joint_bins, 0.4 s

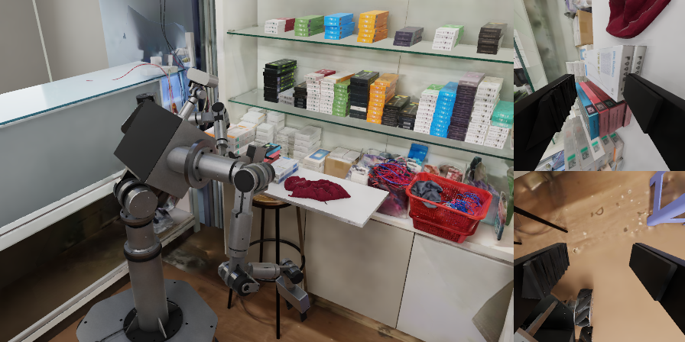R joints 119 -89 -60 -79 12 52 -10, 491 -394 -365, 26 2 -97, 2 -100 -2, 72. L joints -51 104 31 -84 -62 108 -52, 655 21 100, 85 27 -45, -43 -14 -89, 55. Base. Camera -417 -1339 928, 53 72 -44, 80 -60 0

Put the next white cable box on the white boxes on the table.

128 128 128 128 128 128 128 254 126 131 123 127 129 138 131 189 128 128 128
